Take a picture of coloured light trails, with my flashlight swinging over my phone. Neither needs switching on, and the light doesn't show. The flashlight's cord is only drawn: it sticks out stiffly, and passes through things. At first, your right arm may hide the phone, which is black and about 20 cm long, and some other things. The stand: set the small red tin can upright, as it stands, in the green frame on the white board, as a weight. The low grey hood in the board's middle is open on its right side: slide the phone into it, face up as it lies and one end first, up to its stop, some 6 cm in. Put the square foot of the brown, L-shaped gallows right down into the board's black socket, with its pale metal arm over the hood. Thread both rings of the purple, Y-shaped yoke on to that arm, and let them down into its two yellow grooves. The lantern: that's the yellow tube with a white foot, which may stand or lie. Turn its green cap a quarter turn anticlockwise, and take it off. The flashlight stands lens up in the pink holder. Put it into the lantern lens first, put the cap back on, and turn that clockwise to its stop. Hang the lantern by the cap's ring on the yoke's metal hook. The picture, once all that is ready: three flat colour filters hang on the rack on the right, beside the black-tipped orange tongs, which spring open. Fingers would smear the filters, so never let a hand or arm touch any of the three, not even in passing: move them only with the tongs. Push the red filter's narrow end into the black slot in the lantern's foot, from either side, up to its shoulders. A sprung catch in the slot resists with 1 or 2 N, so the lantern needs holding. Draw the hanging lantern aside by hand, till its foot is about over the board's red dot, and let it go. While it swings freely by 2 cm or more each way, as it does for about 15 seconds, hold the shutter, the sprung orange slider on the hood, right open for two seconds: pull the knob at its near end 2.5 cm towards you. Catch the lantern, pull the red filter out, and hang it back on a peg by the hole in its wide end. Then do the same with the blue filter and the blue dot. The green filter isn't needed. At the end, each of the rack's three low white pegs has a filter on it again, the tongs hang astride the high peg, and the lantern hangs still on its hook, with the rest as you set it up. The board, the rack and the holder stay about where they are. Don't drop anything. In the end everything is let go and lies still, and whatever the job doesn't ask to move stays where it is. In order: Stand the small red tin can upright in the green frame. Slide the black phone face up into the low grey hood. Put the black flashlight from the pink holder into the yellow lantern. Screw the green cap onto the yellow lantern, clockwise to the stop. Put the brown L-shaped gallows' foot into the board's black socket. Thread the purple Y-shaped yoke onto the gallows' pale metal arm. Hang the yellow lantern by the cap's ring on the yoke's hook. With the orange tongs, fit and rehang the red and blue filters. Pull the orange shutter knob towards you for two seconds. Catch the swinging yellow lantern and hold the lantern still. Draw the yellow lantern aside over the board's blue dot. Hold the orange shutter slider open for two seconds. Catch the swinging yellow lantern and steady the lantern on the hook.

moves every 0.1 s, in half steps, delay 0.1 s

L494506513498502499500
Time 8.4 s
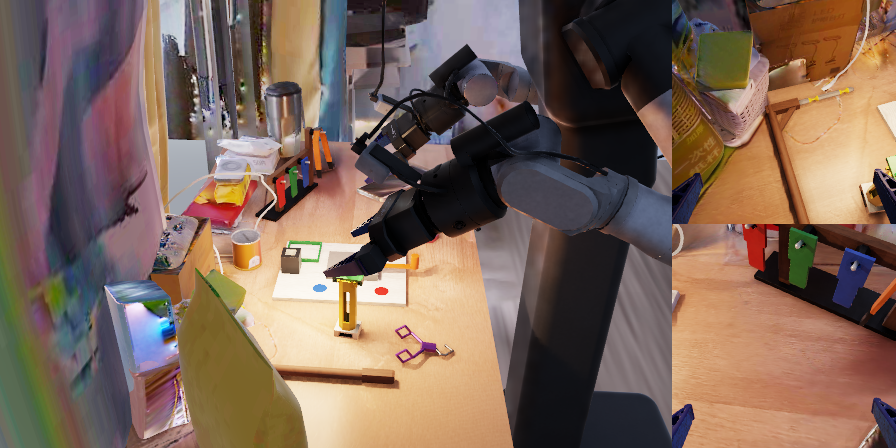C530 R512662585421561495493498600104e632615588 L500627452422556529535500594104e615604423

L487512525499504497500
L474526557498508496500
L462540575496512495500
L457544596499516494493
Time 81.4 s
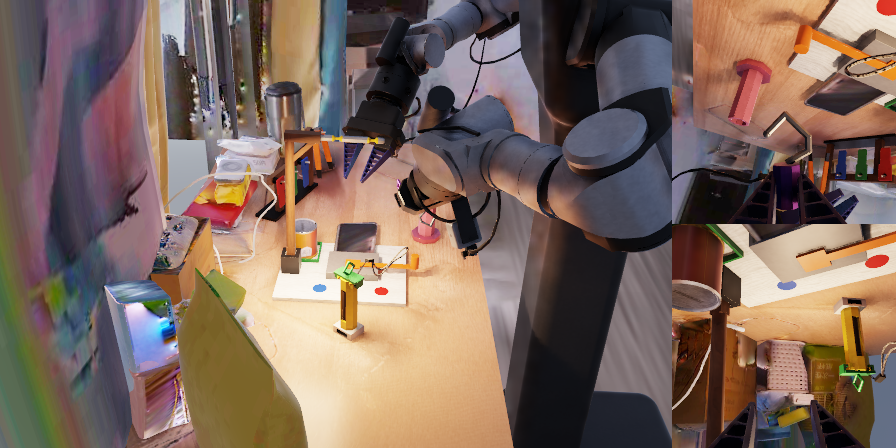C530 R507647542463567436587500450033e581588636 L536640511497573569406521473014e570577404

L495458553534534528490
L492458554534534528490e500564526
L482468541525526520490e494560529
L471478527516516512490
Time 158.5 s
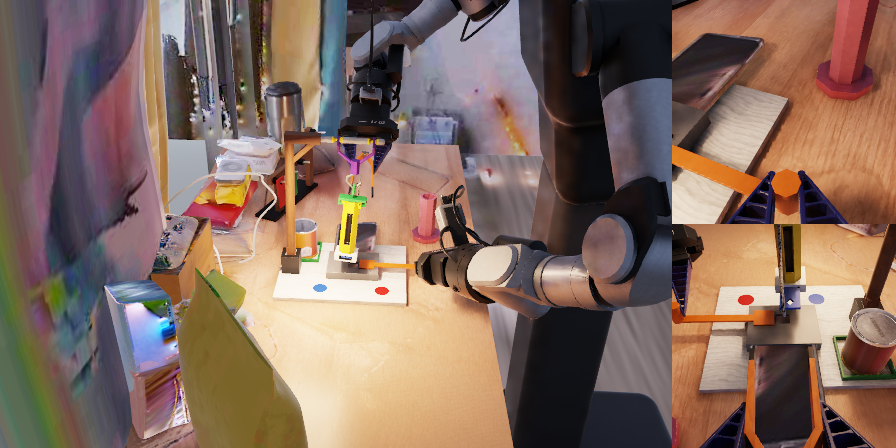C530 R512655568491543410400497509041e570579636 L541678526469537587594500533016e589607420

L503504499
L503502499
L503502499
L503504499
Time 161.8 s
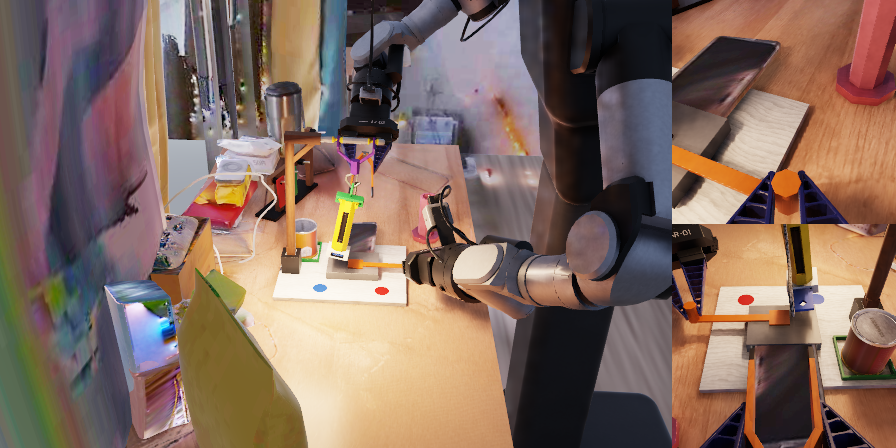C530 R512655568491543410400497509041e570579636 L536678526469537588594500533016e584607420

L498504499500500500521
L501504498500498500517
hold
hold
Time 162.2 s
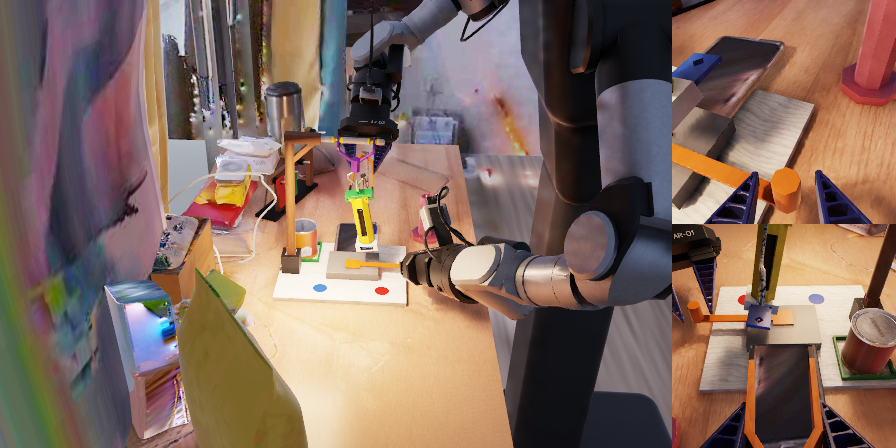C530 R512655568491543410400497509041e570579636 L535678526469537587594500534036e584607421

hold
hold
L510490473500500500506
L517478447500500500506
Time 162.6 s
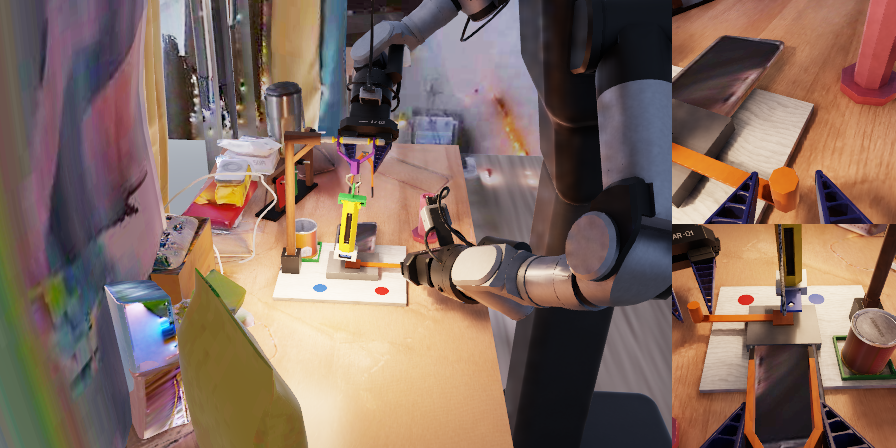C530 R512655568491543410400497509041e570579636 L535678525469537587594500534037e584607420

L499464433503506499516
L478454437506512501513
L449448442508518505520
L437448446512520503514
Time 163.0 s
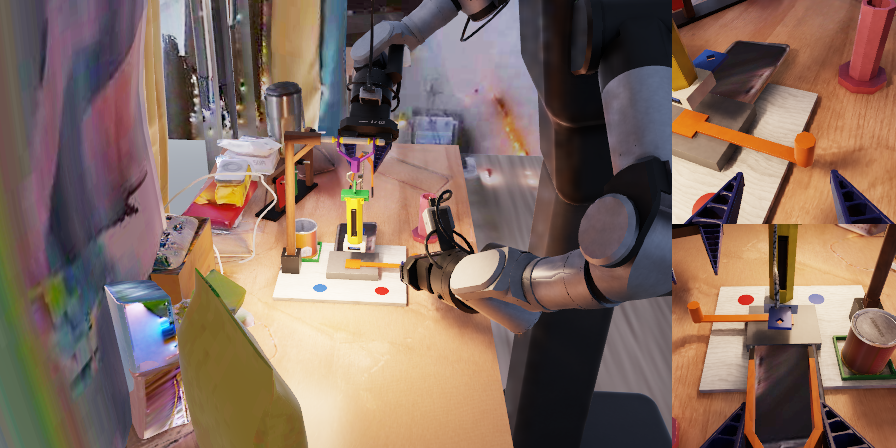C530 R512655568491543410400497509041e570579636 L534670513474534590596499528056e582598413

L426456461512522503518
L425464477511524505511
L424474504512528503512
L421484524513530501507
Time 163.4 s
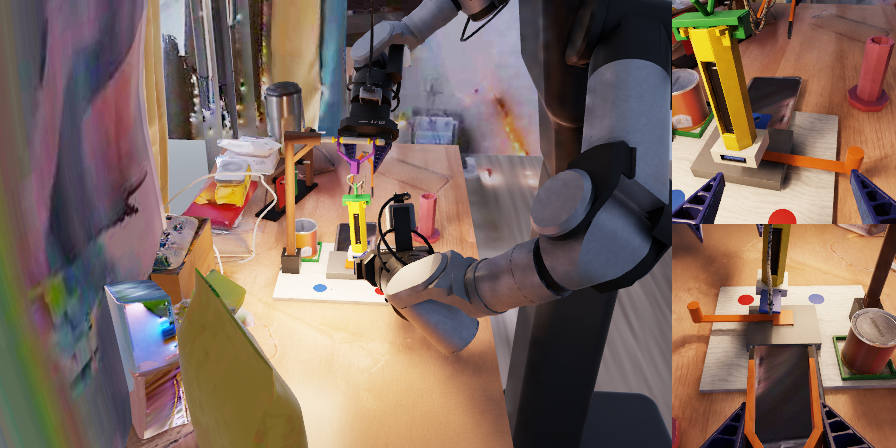C530 R512655568491543410400497509041e570579636 L522661506488525596599499513077e570594413

L429490538512524503507
L439492545508520503500
L469498561504512500500
L485500573
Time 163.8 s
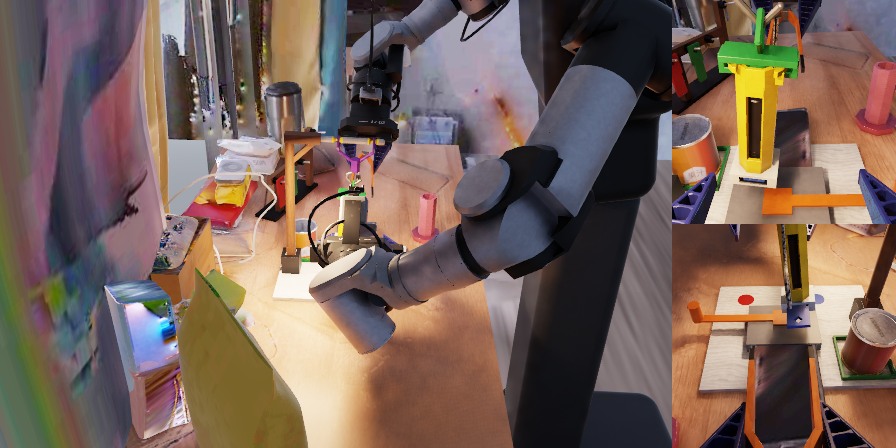C530 R512655568491543410400497509041e570579636 L508658516507516599600500493086e551601432

L507502580500500500494
L510496586500502500494
L509496553501502498476
L504496519500502500479
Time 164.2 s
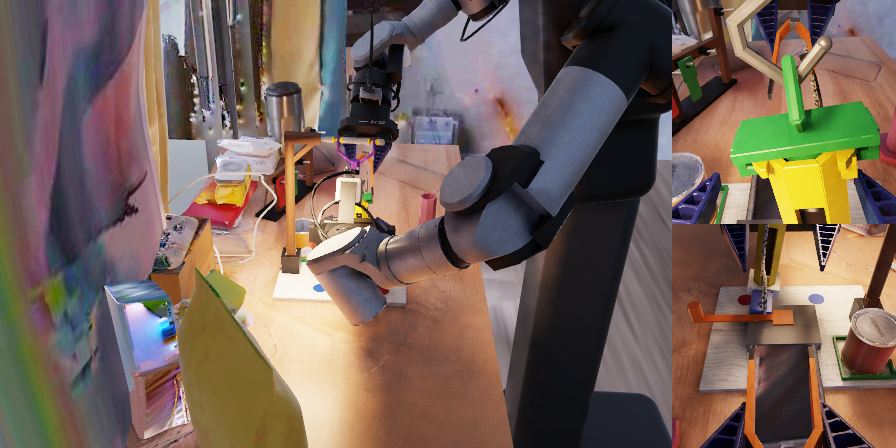C530 R512655568491543410400497509041e570579636 L508658530507516598600500493081e548603438

L499502502500500500469
L501500503500500500479
L500500504500500500469
L502498504500500500478
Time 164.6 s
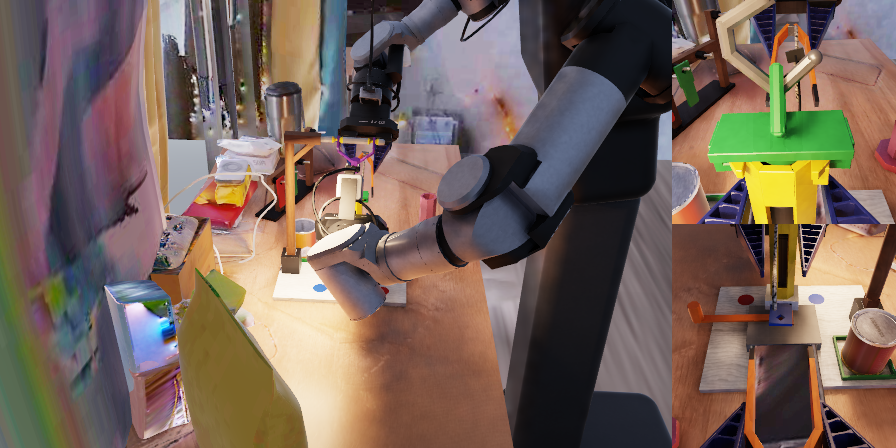C530 R512655568491543410400497509041e570579636 L508658533507516598600500492037e548603439

L502500504500500500468
L502500504500500500472
L501498503500500500473
L501496503501502498473
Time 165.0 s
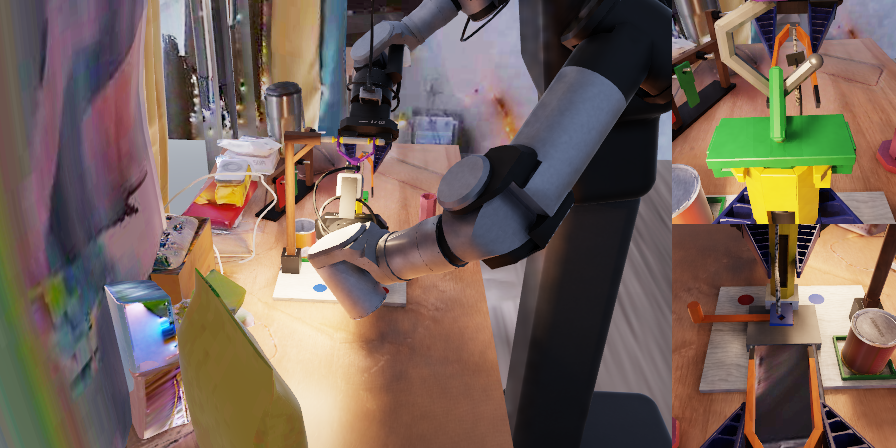C530 R512655568491543410400497509041e570579636 L508658533507516598600500493028e548603439

hold
hold
hold
hold
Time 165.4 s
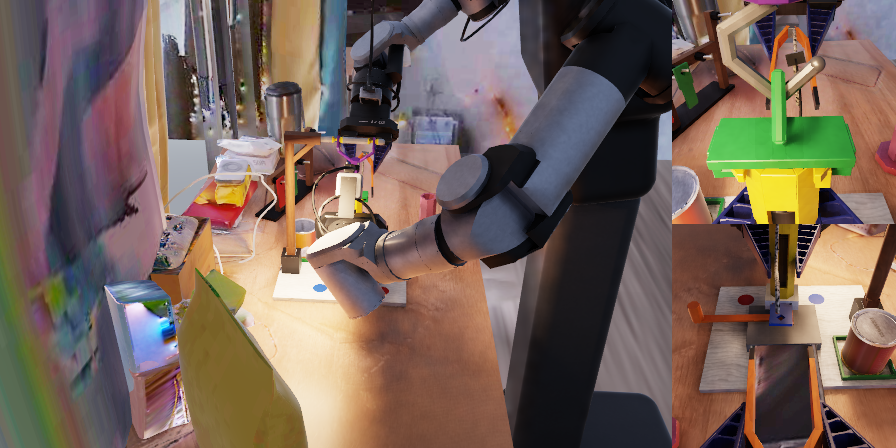C530 R512655568491543410400497509041e570579636 L508658534508515598600500492028e548603439

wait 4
R499504490 L499502494496492502490
R496508481 L496502488493486503490
R495516459497498498500 L502500489496492502490
R492522445495498497500 L504498498
R492526445
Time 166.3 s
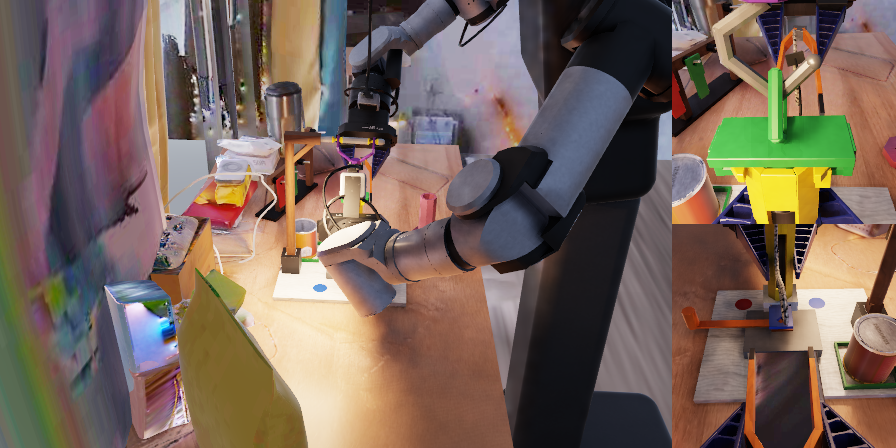C530 R511657563491542410400498509041e568582634 L508658532502518598600501498028e550602434

R491524450497498498500
R493516462
R496510476
R497506489
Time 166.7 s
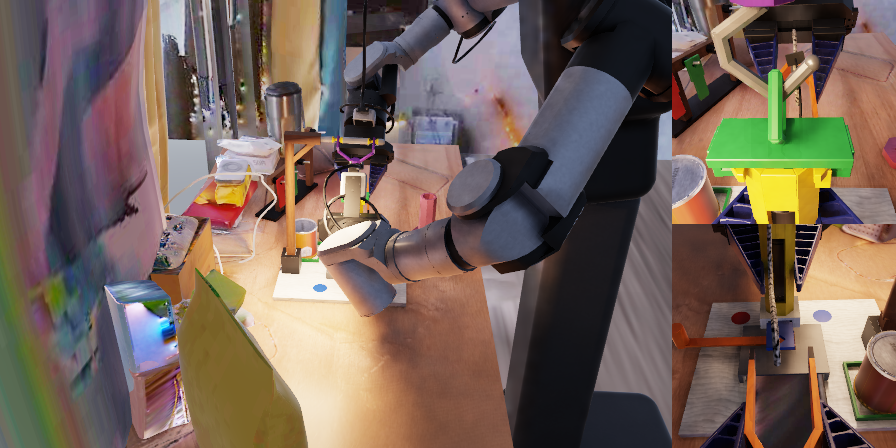C530 R509661554493540409400499508041e565587630 L508658532502518598600501498028e550602434

R500502493
hold
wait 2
R500510481503500499500
R501518465504500500500
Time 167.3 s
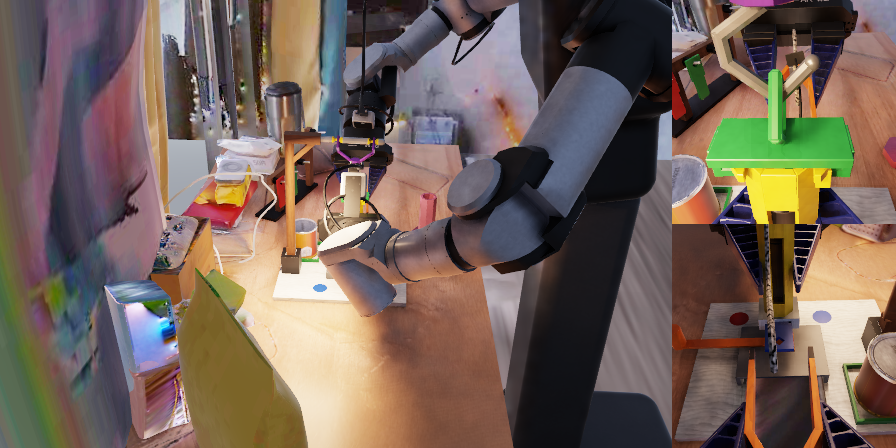C530 R509661553493540409400499508041e564587629 L508658532502518598600501498028e550602434

R503516457
R503514462
R499512471
R499508478
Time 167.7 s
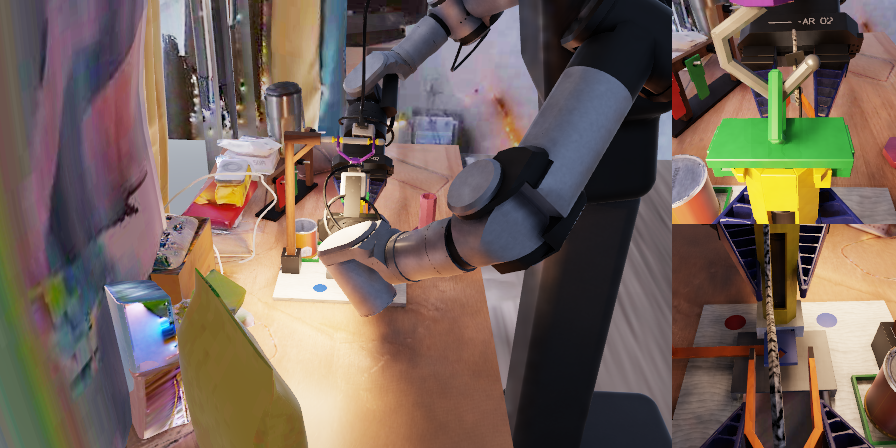C530 R509665546492542409400499508041e563589627 L508658532502518598600501498028e550602434

R499504490500500500460
R499502497500500500460
R500500500500500500467
R501500498500500500467
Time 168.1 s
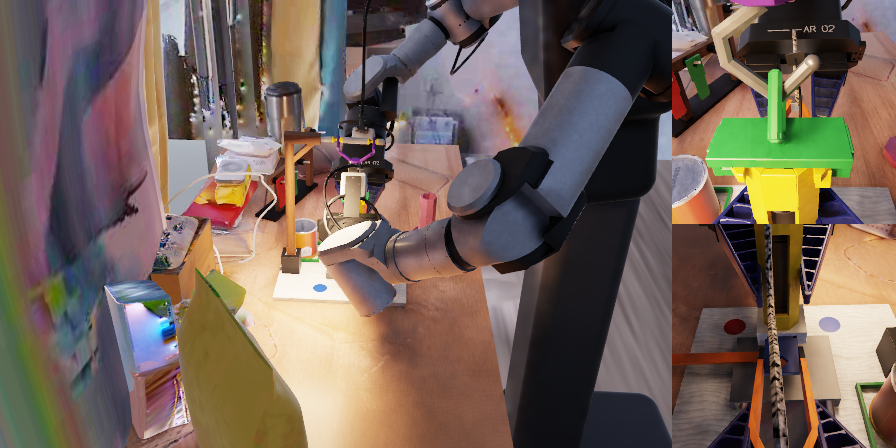C530 R509666544492542409400499508034e562590626 L508658532502518598600501498028e550602434

R501500498500500500467
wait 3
R501500506
R500500512
R501500524
R501500536
R503500540
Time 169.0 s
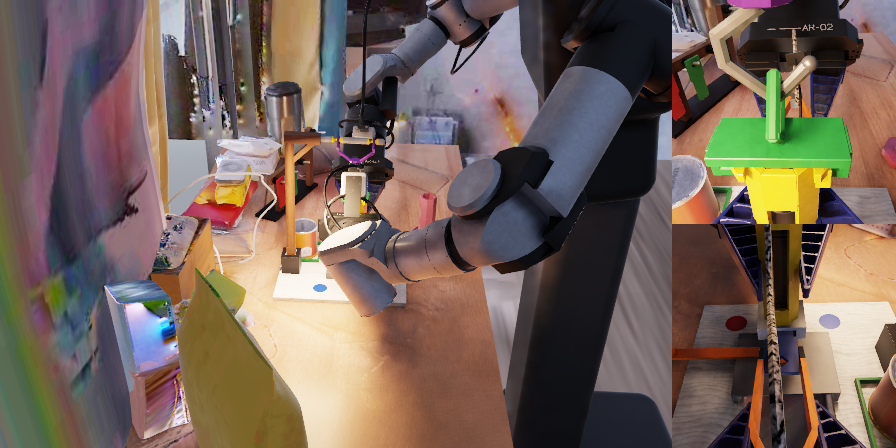C530 R509666546493542409400499507034e563590626 L508658532502518598600501498028e550602434

R502500539501502498490
R501498548504500500490
R498496556508498503490
R488484565521488511490
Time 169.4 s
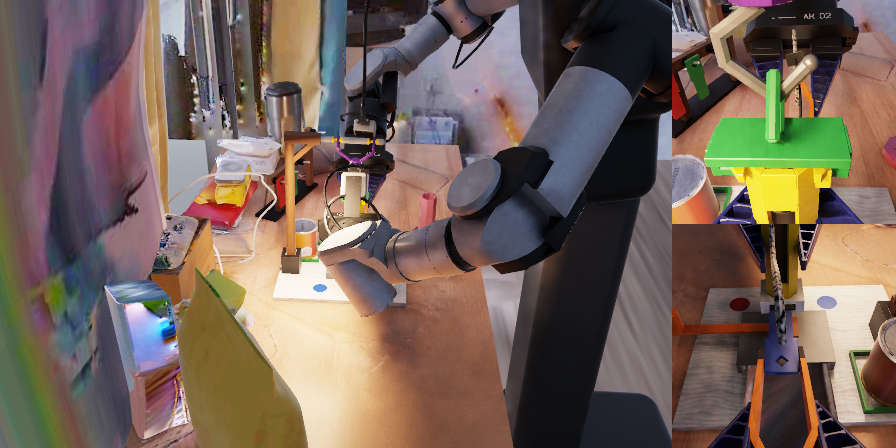C530 R510666555493543410400499507034e564587629 L508658532502518598600501498028e550602434

R477470568534476521490
R472462563539472524490 L499500502501498498490
R477466556540472523490 L499498502501494498490
R482472548540472523490 L499500502
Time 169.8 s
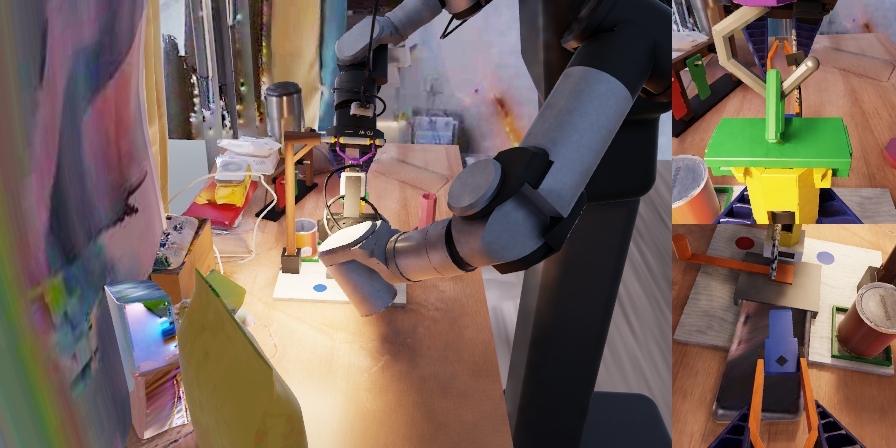C530 R506661569499564423402486489034e561575633 L508658532501518598600501499028e550602434

R483476539539472524490 L502502501
R488482530539472524490
R491484525540472523490 L500502500
R495486520538472522490 L501502498500500500521
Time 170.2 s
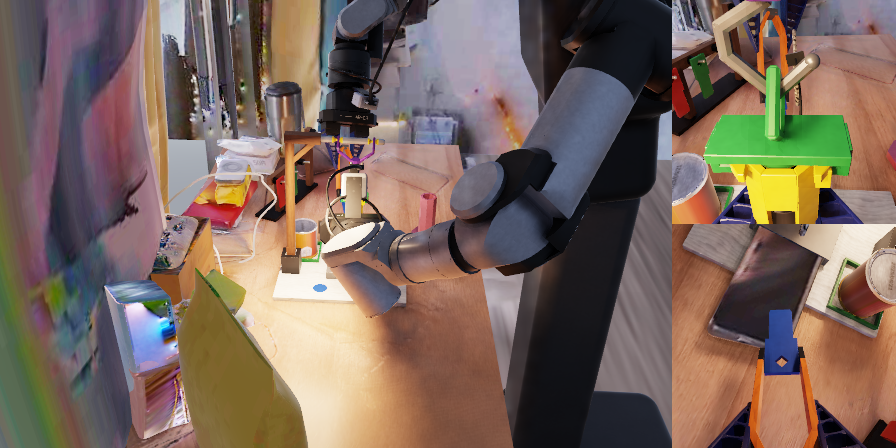C530 R503658577500582443408477468034e559564634 L508658532499518598600500501028e551603434

R493486519538472522490 L501502498500500500521
R493486522540472523490 L499500490500502500520
R492486521540472523490 L500498481500502500505
R493488522538472522490 L497494460500502500510
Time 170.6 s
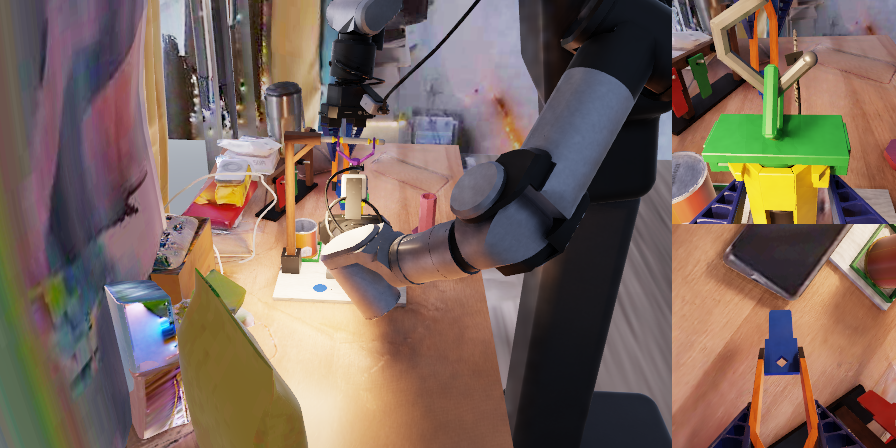C530 R501655582493596472423477441034e556555633 L508658531500518598600500500049e551602433

R495488520538472522490 L497492441500504500509
R496488518541472521490 L494492430500506500514
R496488518541470521490 L495490429500506500510
R496490518538472519490 L491490431502506501514
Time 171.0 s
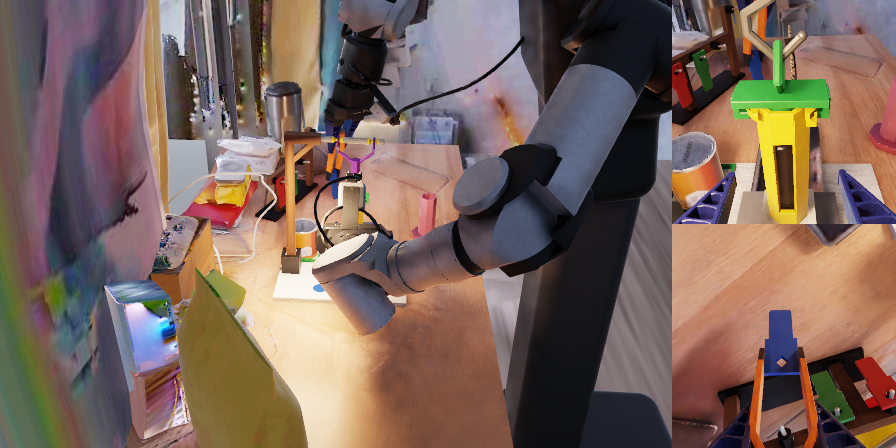C530 R499653587481598496437485424034e554551631 L508657522504517599600500496063e551600431

R495490520538474519490 L493490432502506501510
R480496521527482514490 L493494451500502500508
R471504520515488507490 L495498466
R467504522507496504490 L500498486
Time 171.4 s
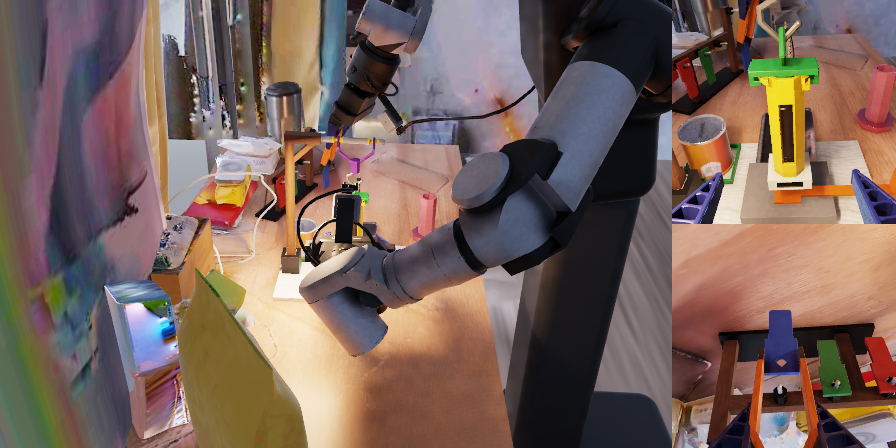C530 R495652592467593516454499411034e550552628 L507654508507516599600500493079e550598429

R474504515 L499500494
R487504509
R498502503
hold
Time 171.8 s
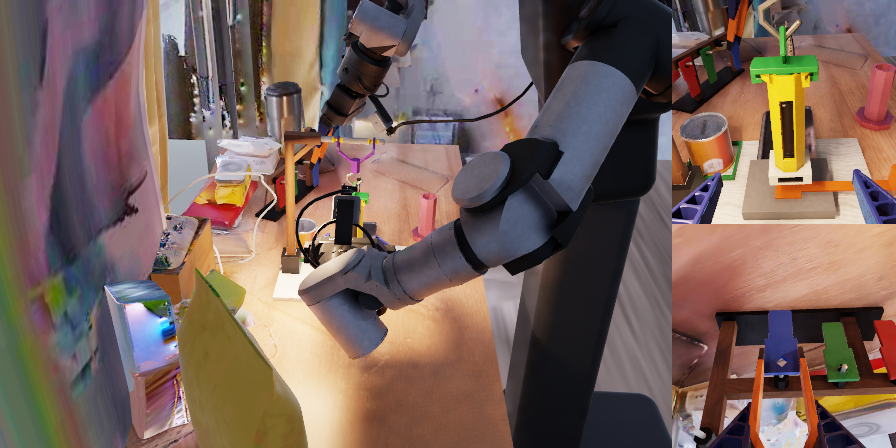C530 R491652595465592517455499411034e550552627 L506654507507516598600500493079e550597429

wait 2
R492502505
R483504508499500497490
R479504511
R478502510
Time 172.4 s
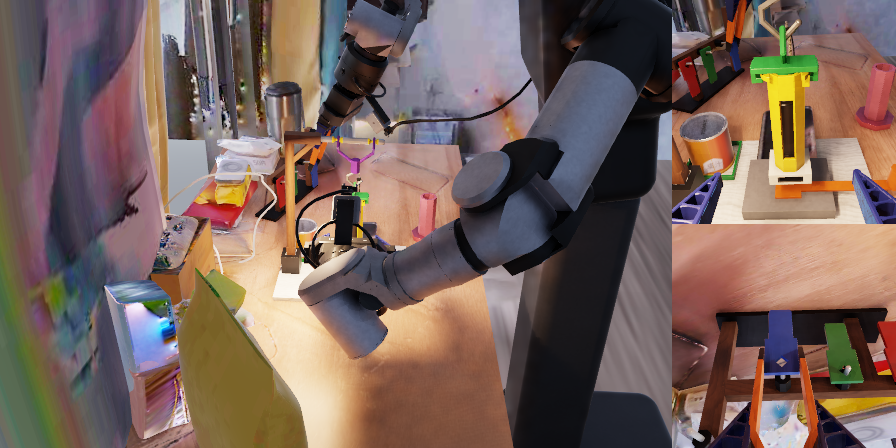C530 R490653596466593517455500411034e550552627 L506654507507516598600500493079e550597429

R480502509
R480502509
R487502506
R494502501
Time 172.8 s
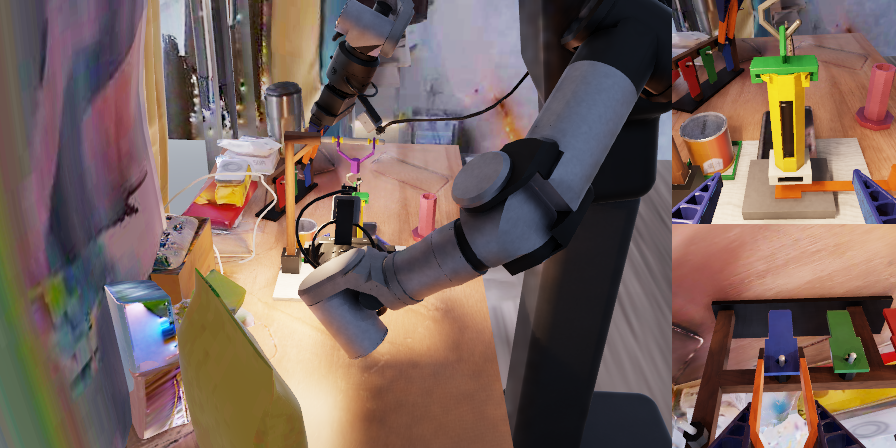C530 R486653597466593517455500411034e549553627 L506654507507516598600500493079e550597429

hold
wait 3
R500500500500500500514
R500500500500500500505
hold
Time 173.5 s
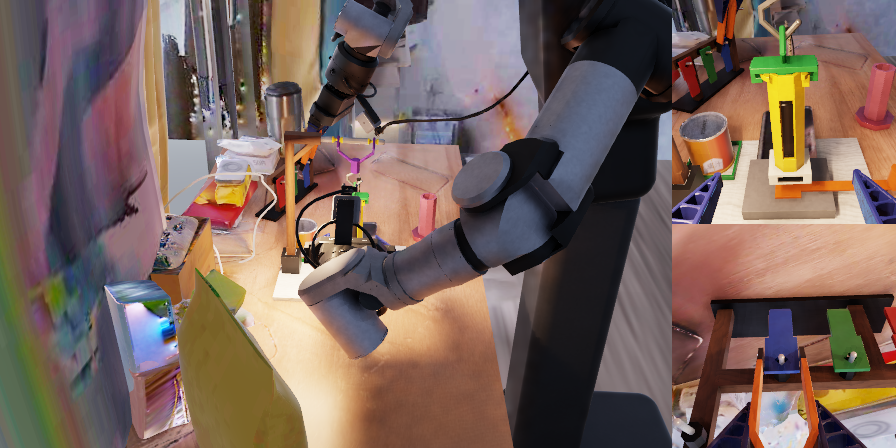C530 R485654598466593517455500411039e549553626 L506654507507516598600500493079e550597429

hold
hold
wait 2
R507482497
R513464494
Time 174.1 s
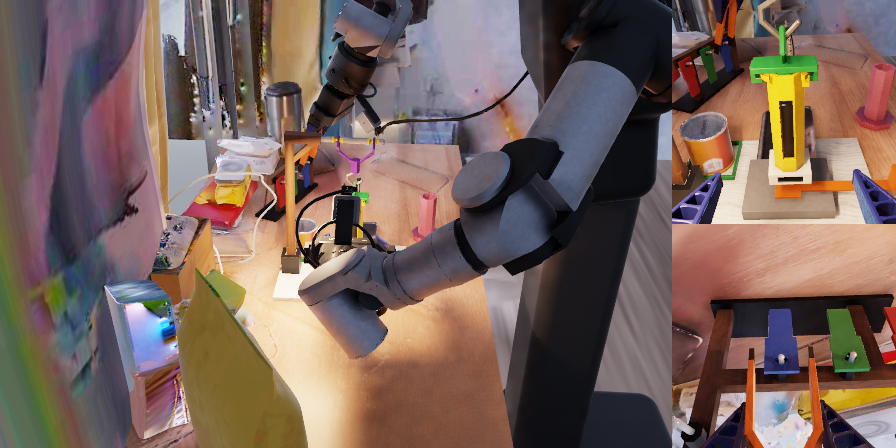C530 R486653597466593517455500411041e549552627 L506654507507516598600500493079e550597429

R517456496498500496500
R520460498494500491500
R519490514488502481500
R520518524485502472500
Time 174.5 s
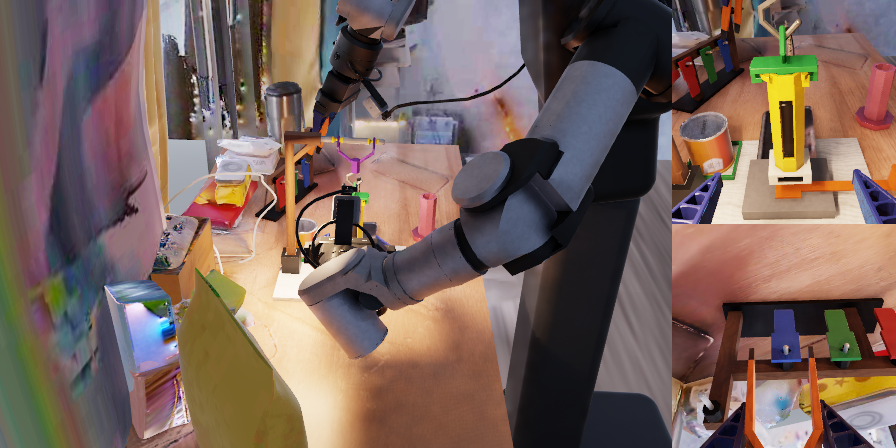C530 R490647597470594515455500411041e551548628 L506654507507516598600500493079e550597429

R517530537484504469500
R517532537482504468500
R517532534485504467500
R517532534485504467500
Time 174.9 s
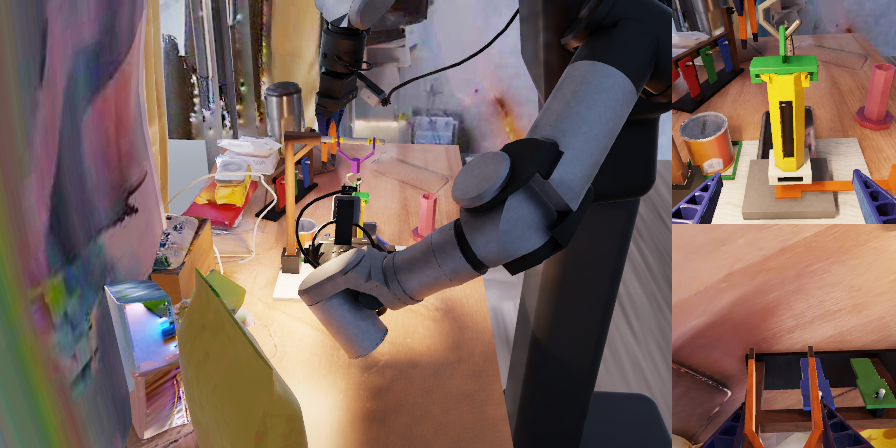C530 R495653602497600501455500410041e552550629 L506654507507516598600500493079e550597429

R512524526487504475500
R507516523493504484500
R504508509497502493500
R500502504
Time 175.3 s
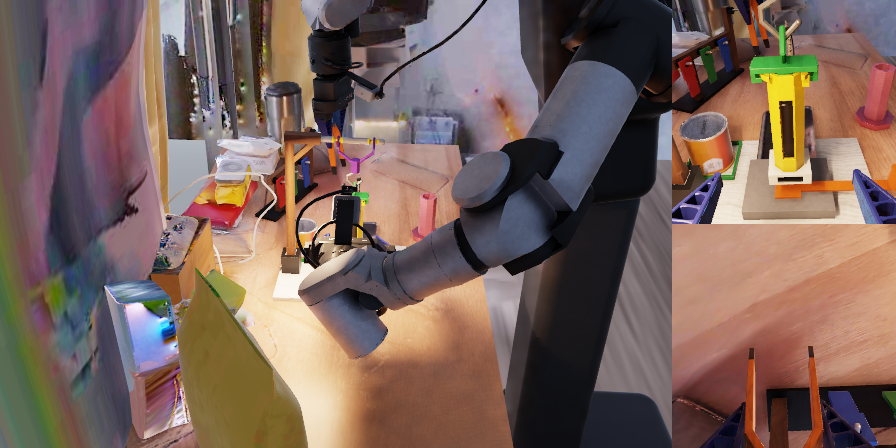C530 R498657606512599494455500411041e549555627 L506654507507516598600500493079e550597429

hold
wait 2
R495500504
R491502506
R482508510499500497500
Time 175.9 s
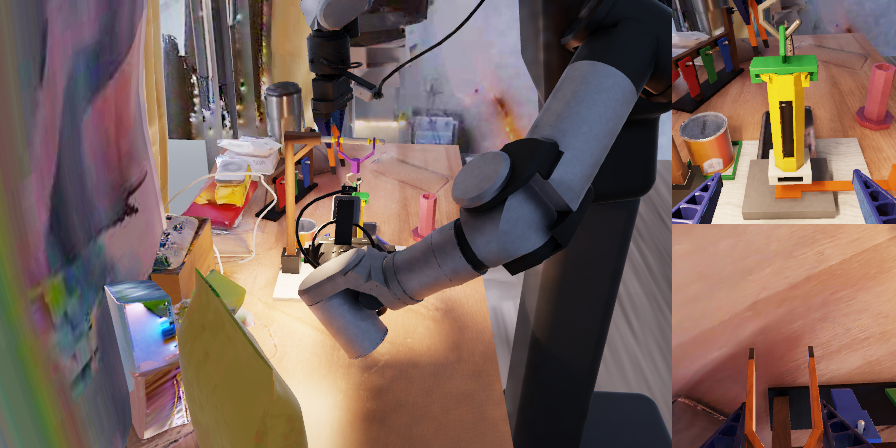C530 R497658607512599494454500411041e548556626 L506654507507516598600500493079e550597429

R476510511
R472510515
R471510517498500499500
R482510510
